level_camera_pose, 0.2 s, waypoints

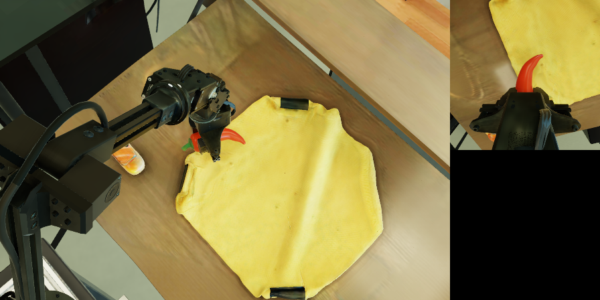R -30 757 321, 0 100 1, 37 1 -93, 25. Camera 824, 0 93 37, 100 0 0
R493689330500600501537501407025

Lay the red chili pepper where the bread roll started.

R491689338500600501524501403000
